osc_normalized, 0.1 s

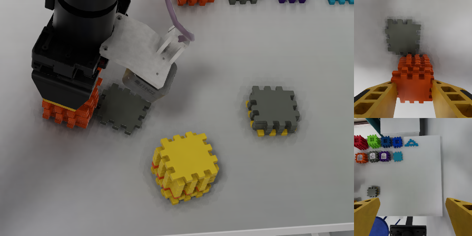R 276 -352 301, 46 1 -89, 0 -100 -2, 94. L 253 116 56, 4 -1 -100, -90 42 -4, 44. Camera -247 215 721, 54 -24 -81, -15 -97 19

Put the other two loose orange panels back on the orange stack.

[0.000, 0.000, 0.000, 0.000, 0.000, 0.000, -1.00, 0.001, -0.001, 0.002, 0.000, 0.000, 0.000, 0.20]
